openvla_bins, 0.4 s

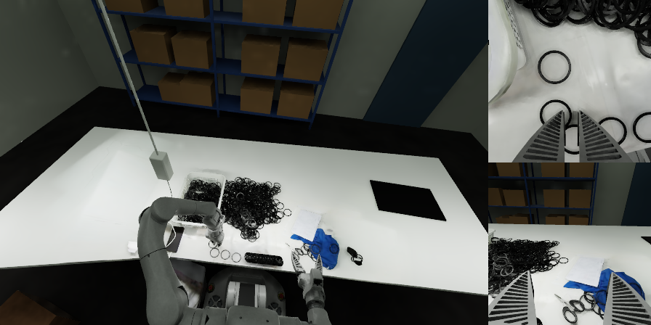R 302 458 1029, 10 -42 90, 99 10 -6, 119. L -164 490 1258, -3 68 73, 93 28 -22, 21. Camera 1280, 3 -69 -73

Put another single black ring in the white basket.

128 128 128 128 128 128 252 128 131 131 128 128 128 44
